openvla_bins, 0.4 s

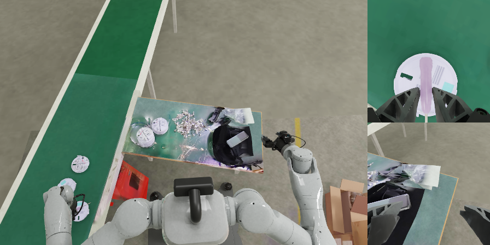R 460 69 1189, -18 -41 89, 98 -18 11, 79. L -572 458 1179, -13 54 83, -46 -78 43, 14. Camera 1299, -2 -49 -87

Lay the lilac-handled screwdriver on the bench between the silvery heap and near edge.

128 128 128 128 128 128 255 130 119 119 128 128 129 0
